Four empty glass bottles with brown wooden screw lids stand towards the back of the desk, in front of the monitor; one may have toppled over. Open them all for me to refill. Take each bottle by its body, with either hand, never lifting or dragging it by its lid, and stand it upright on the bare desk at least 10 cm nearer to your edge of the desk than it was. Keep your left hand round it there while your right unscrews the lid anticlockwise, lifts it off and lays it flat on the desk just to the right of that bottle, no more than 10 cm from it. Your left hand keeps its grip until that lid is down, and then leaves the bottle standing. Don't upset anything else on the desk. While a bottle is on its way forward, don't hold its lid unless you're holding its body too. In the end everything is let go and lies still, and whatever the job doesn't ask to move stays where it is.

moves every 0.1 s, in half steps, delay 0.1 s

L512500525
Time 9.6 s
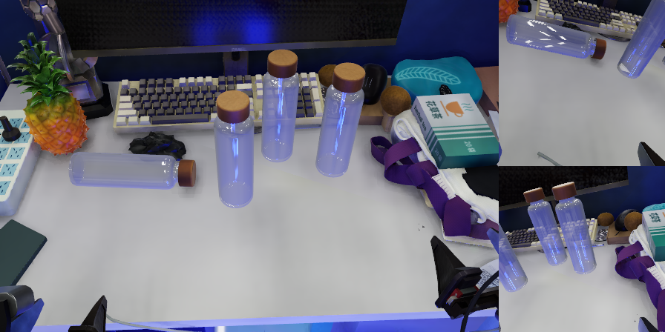C546 R565613327468508594593522529088 L446625311515527595596472493088

L523498551
L530484565508498501500
L533468568516498500500
L540470562516498500500
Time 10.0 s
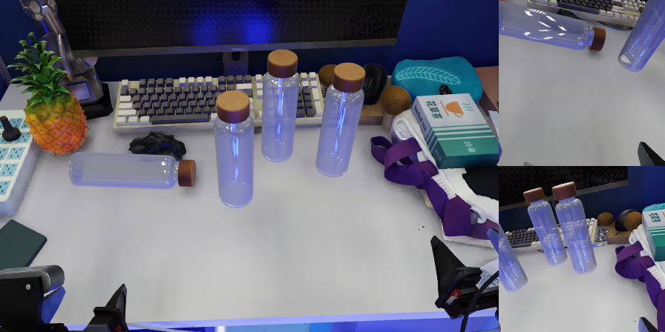C546 R565613327468508594593522529088 L452628320516532593596473493088

L547476557514498501500
L551480551514498501500
L554484548514498503500
L556486544512498503500
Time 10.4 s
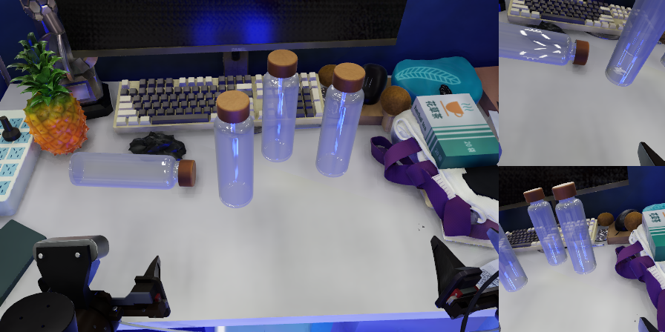C546 R565613327468508594593522529088 L462628330516529594597477490088

L556488544512498503500
L556492542510500503500
L556492542510500503500
L558492542510500503500
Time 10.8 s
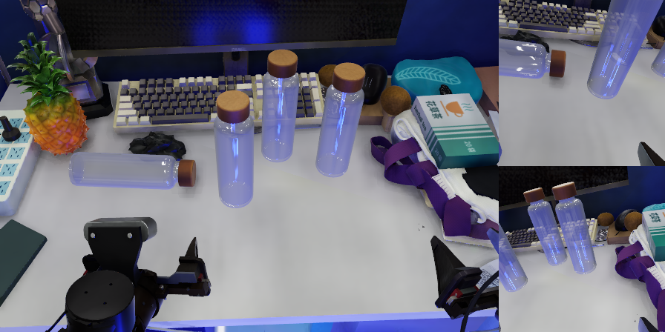C546 R565613327468508594593522529088 L474628338517525595597479488088

L558494542510500505500
L558496540508500505500
L558498540508500505500
L558498540508500505500
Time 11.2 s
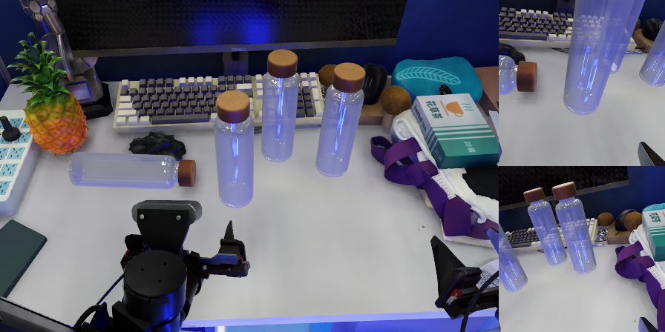C546 R565613327468508594593522529088 L486628345518522596598483486088

L556498540508500505500
L556498540508500505500
L558498540508500505500
L558498538507500507500
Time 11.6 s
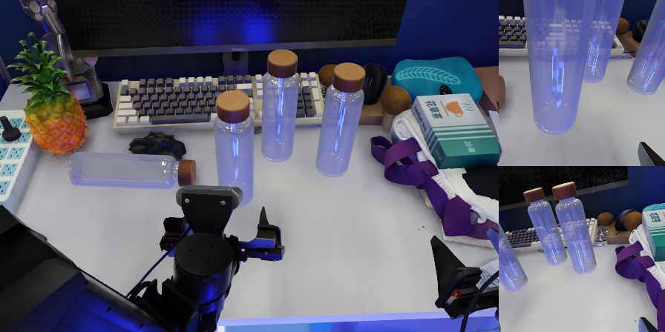C546 R565613327468508594593522529088 L498629353518519596598486484088

L558500538507500507500
L556504538505500507500
L556504538505502507500
L558504538505502509500
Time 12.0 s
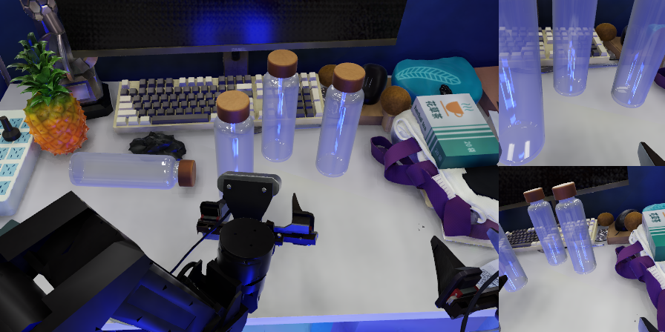C546 R565613327468508594593522529088 L509630361519516597598490482088

L558504538505500509500
L560504538503500508500
L558504538503502506500
L553504533503502506500
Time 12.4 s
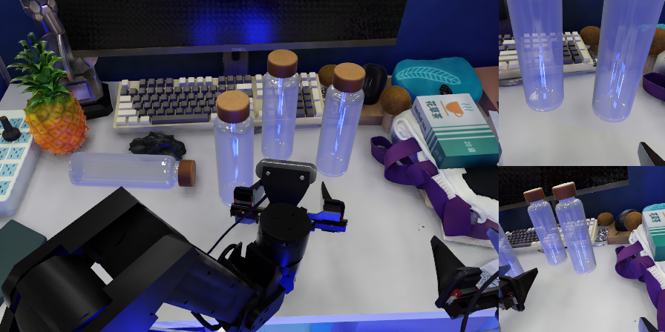C546 R565613327468508594593522529088 L521631369520513597598494481088

L545504529503500506500
L538502524503500506500
L521500514
L515498512
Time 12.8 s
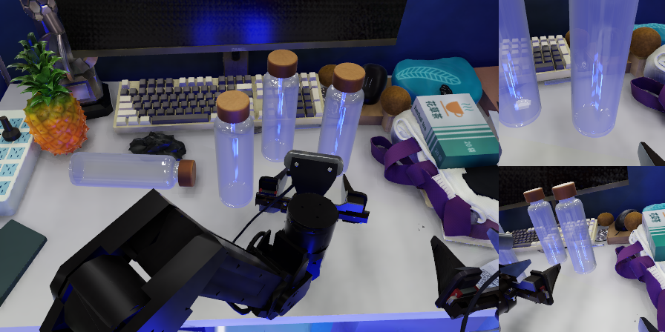C546 R565613327468508594593522529088 L529633373521513597598497479088

L517496512
L519496512502500502500
L515498510
L513498509502500504500
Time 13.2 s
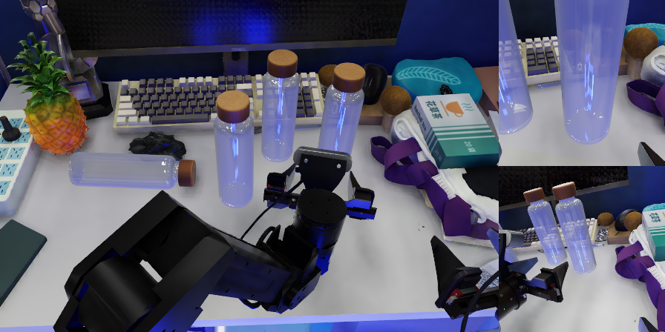C546 R565613327468508594593522529088 L532633375521512597598498479088

L513496507
L513496507
L513496507
L508496505
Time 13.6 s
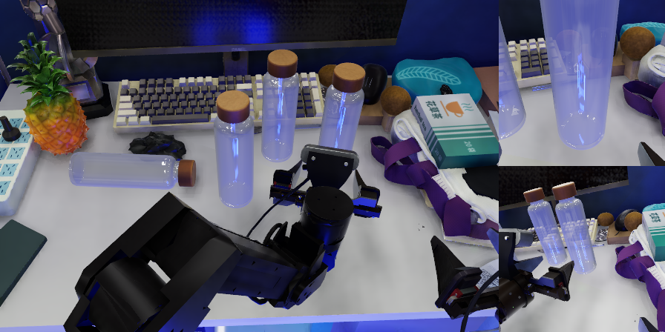C546 R565613327468508594593522529088 L534633377521512597598499479088

L502496502
L500496500
L500494500
L500496500
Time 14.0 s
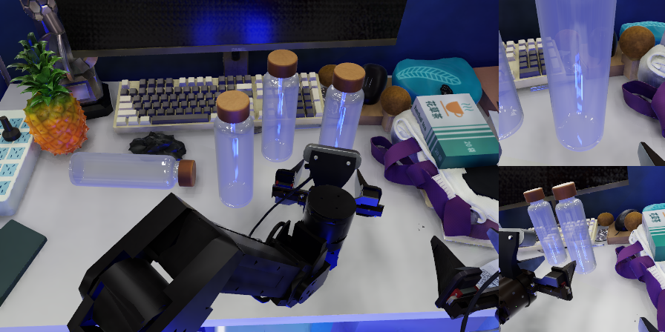C546 R565613327468508594593522529088 L534634377521512597598499479088

L500496500
L500496500
L500496500
L500496500
L500496500
L500496500
L502496500
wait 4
L509506527
L517512554
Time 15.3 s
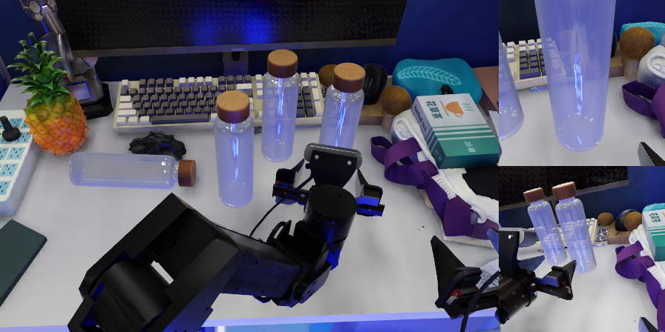C546 R565613327468508594593522529088 L536633378521511597598499479088

L519520568
L515524570
L515516568
L515510566
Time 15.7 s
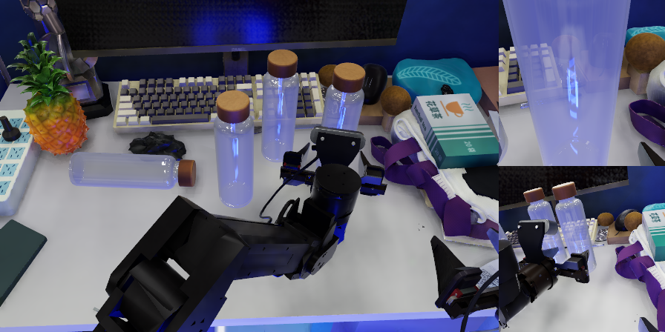C546 R565613327468508594593522529088 L538635392519511598598499481088

L515510550
L511512535
L506510519500502502460
L503506506500502502460
